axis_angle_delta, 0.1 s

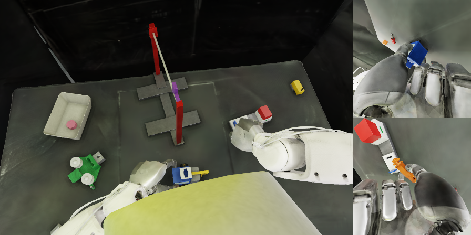R 394 -244 60, 32 -43 -84, -81 -59 -1, 12, tips -45 -86 194, -43 -105 195, -27 -77 97, -7 -79 92, 11 -86 82. L 306 18 38, -3 -50 -87, 100 -5 0, 42, tips -51 68 197, -52 122 197, -27 78 98, -5 80 94, 13 86 84. Camera 171 32 800, 41 -7 -91, -17 -99 0

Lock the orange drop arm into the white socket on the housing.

right position: 0.0 0.0 0.0; rotation: 0.38 -0.92 -0.09 0.1; gripper: 0.0; ring: 0.0 0.0 0.0
left position: 0.1 0.0 2.4; rotation: -0.03 -0.90 0.43 0.2; gripper: 0.0; index: 0.0 0.0 0.0; ring: 0.0 0.0 0.0
